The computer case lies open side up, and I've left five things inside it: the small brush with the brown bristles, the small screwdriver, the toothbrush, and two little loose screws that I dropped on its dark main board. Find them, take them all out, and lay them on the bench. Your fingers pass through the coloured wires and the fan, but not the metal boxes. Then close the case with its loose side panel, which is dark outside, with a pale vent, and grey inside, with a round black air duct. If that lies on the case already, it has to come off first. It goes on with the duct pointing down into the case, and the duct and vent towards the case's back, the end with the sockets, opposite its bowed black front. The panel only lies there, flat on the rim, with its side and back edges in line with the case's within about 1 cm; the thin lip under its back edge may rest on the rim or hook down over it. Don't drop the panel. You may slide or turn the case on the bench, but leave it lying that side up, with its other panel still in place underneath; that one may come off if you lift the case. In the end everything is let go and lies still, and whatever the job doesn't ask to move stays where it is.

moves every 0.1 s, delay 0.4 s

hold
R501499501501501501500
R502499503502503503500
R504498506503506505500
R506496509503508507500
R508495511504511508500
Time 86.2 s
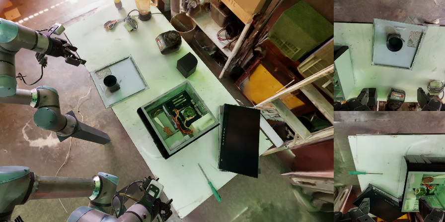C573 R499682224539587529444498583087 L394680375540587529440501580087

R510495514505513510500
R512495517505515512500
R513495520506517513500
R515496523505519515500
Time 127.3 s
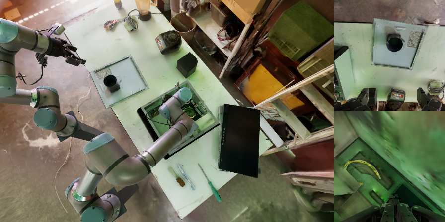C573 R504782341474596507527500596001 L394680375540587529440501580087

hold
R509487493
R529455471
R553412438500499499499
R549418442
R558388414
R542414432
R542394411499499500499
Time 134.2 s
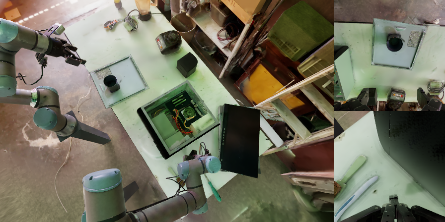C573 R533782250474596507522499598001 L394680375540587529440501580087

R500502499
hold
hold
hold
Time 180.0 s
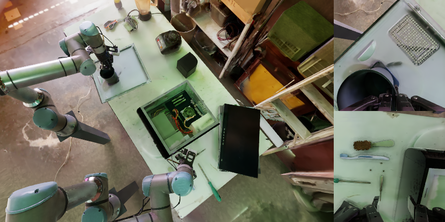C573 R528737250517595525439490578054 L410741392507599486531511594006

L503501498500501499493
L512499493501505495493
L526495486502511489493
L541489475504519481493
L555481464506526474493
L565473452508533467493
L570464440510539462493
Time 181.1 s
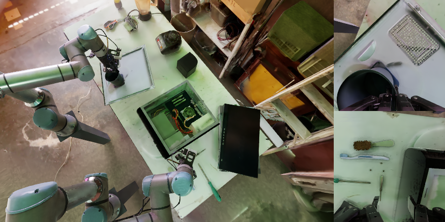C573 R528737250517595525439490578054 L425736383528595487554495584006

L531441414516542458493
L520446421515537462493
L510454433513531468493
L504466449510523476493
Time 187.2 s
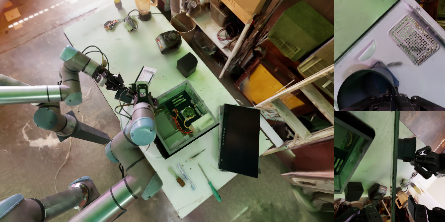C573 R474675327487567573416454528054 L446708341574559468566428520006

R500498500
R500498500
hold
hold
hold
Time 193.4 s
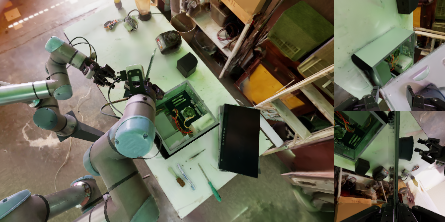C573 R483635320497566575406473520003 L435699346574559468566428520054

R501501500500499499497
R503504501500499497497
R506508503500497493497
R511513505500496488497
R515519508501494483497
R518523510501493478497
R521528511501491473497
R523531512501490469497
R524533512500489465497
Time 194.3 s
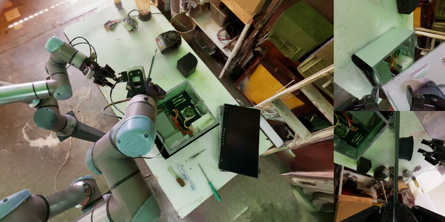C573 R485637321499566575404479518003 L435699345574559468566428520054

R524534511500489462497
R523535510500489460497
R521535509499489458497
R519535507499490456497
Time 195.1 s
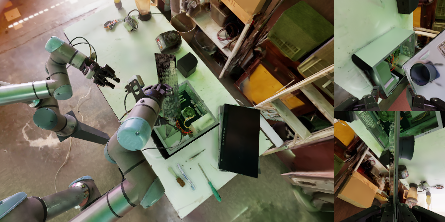C573 R497653326523560577406534501003 L435699345574559468566428520054

R499524490497495457497
R495521487497496458497
R492518484497497460497
R489515481497498463497
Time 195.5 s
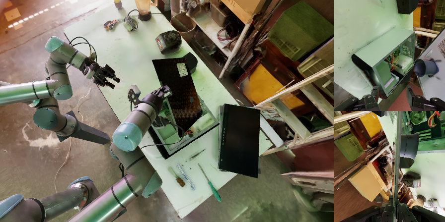C573 R500661326538550578425566494003 L435699345574559468566428520054

R487512480497500466497
R486510479497501470497
R485507480497501474497
R486505482498501478497
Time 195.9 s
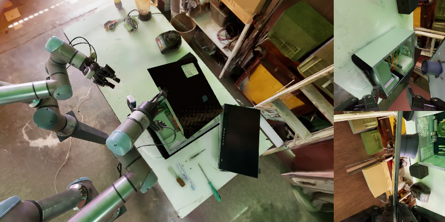C573 R499666323550536578453587490003 L435699345574559468566428520054

R488503484498501482497
R491502488499501487497
R493500492499501491497
R495500495500500495497
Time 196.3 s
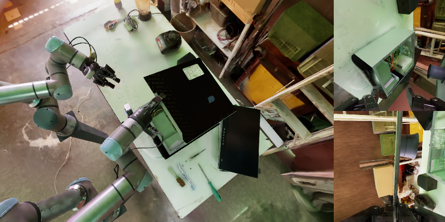C573 R496669319558525577475596488003 L435699345574559468566428520054

R497499497
R498498499
R498498499
R499498499
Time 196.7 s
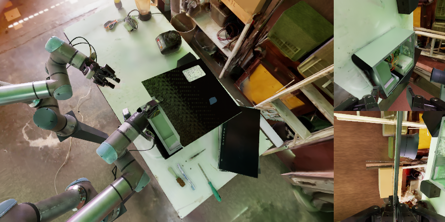C573 R495670316561520577485598487003 L435699345574559468566428520054

R499498499
hold
hold
hold
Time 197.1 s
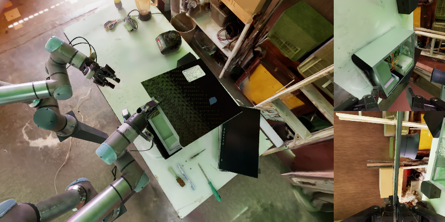C573 R494670316561519577486598487003 L435699345574559468566428520054

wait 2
R501505502
R502518504
R503537508500501500497
R503560511500502500497
R500580512501502499497
R496595510501503499497
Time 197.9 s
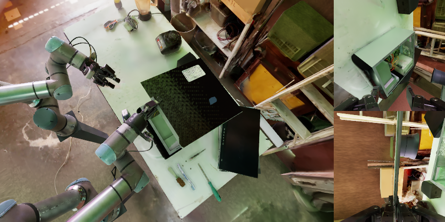C573 R494670316561518577486598487003 L435699345574559468566428520054

R490604505502503499497
R483606499502503499497
R477601493502502499497
R474590489
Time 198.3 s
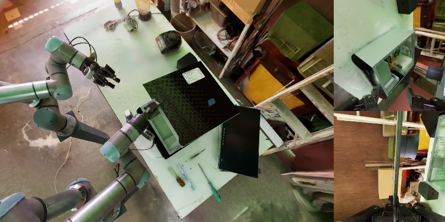C573 R495684318562518576487598488003 L435699345574559468566428520054

R475575487501502499497
R479555488
R486536491
R491521494
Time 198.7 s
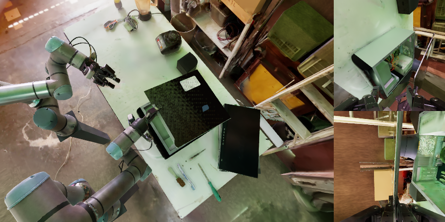C573 R491709318564516575487599490003 L435699345574559468566428520054

R495512497
R497506499
R499504500
R499503500
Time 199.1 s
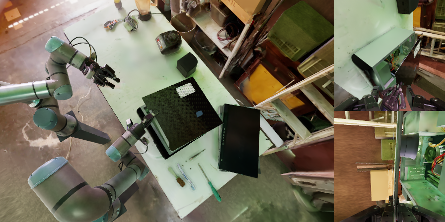C573 R487721315565515574488599491003 L435699345574559468566428520054

R500502500
hold
hold
hold
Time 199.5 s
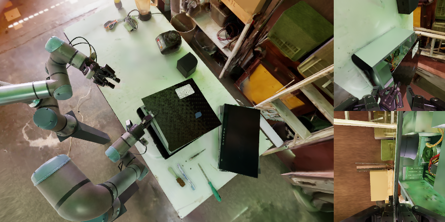C573 R486723315565515574488599491003 L435699345574559468566428520054

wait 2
R500504500500498500497
R499508499500497499497
R500512499500496499497
R499514498500495498497
R499515498500495498497
R499515498500496498497
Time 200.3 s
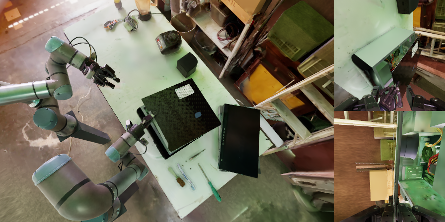C573 R486724315565515575488599491003 L435699345574559468566428520054

R497512497
R496510496
R494506495
R493504495
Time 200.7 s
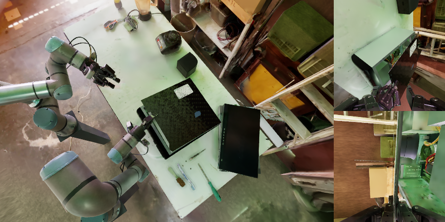C573 R486727315562514577490599490003 L435699345574559468566428520054

R495502496500500500517
R496501497500500500517
R497500498500500500517
R499500499500500500517
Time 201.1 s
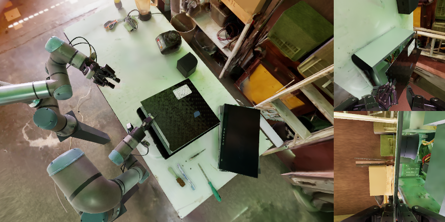C573 R485729314561514578490599490003 L435699345574559468566428520054

R499500500500500500510
hold
hold
hold
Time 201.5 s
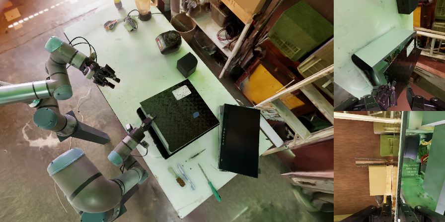C573 R484730313561514578490599490020 L435699345574559468566428520054

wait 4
R498503498499500501500
R496506497498500502500
R494509496498500504500
R492511495497500505500
R491512494497500505500
R491513494497500505500
R490512494496500505500
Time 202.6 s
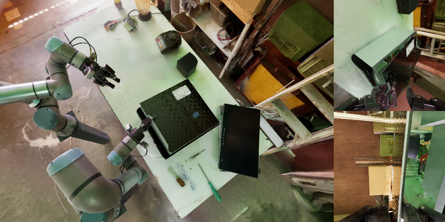C573 R483730313561515578490599489021 L435699345574559468566428520054

R490512493496500506500
R490511493496500506500
R489511493496500506500
R489511493496500506500
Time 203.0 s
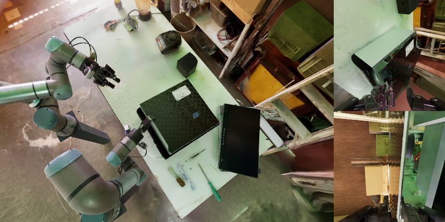C573 R481733311560519578486598487021 L435699345574559468566428520054

R488510492496500507500
R488510492496500507500
R488509492495500507500
R487507492495500507500
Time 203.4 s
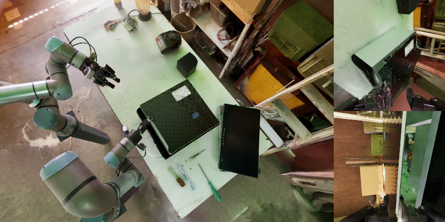C573 R478735310559524577481597484021 L435699345574559468566428520054

R487505492495500507500
R487503491495500507500
R486502491496500507500
R486501491497500506500
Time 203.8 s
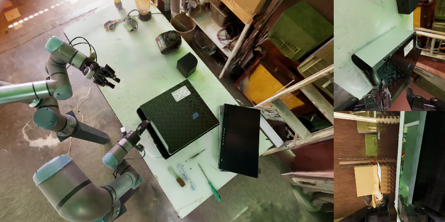C573 R476737308557530576476595481021 L435699345574559468566428520054

R486501491498500504500
R487499491498500503500
R487497491
R489493492
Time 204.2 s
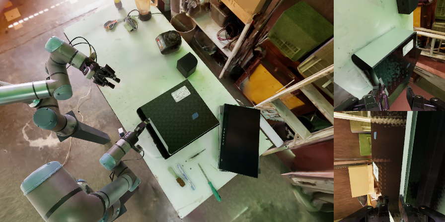C573 R472738306556536575471593477021 L435699345574559468566428520054

R490489493
R492485495500500500535
R493483495500500500535
R494482496500500500535
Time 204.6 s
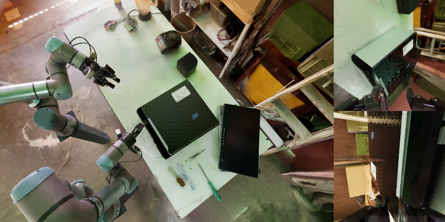C573 R469737304555538574469592476021 L435699345574559468566428520054

R495481497500500500535
R496481497499500500525
R496480497499500500509
R497480498
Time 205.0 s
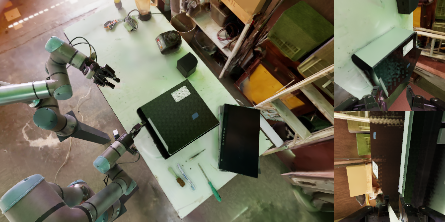C573 R467733303555538575469592476031 L435699345574559468566428520054

R497479498
R498484499
R499489499
R499494500
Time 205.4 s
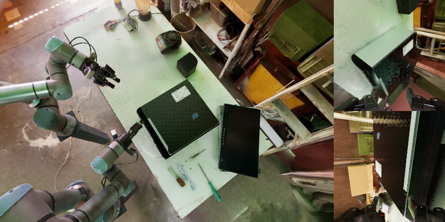C573 R466728302555538574469592476056 L435699345574559468566428520054

R500498500
hold
hold
hold
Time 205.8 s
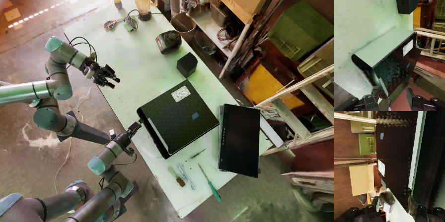C573 R466724302555538574469592476055 L435699345574559468566428520054

hold
hold
hold
hold
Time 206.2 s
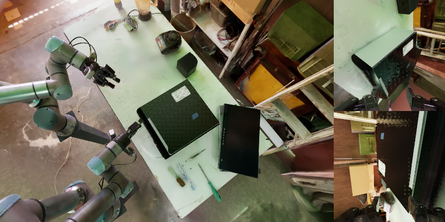C573 R466724302555538574469592476055 L435699345574559468566428520054

hold
hold
hold
hold
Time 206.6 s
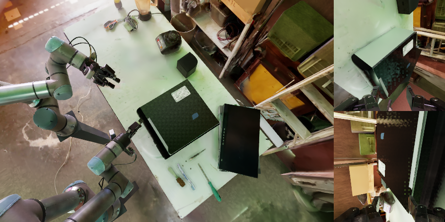C573 R466724302555538574469592475055 L435699345574559468566428520054

hold
hold
hold
hold
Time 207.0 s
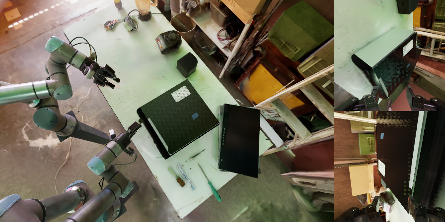C573 R466724302555539574469592475055 L435699345574559468566428520054

done
